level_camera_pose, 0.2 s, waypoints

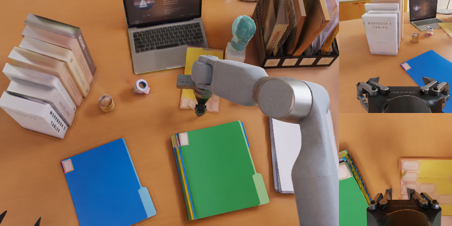R 111 1239 501, 0 100 0, 12 0 99, 35. L -425 1082 112, 13 57 81, 98 2 -18, 102. Camera 1251, 0 93 37, 100 0 0
R528810375500600500512500599035 L394771278513557581598502482102

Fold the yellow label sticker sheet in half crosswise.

R528810375500600500511500599000 L394771278513557581598502482101
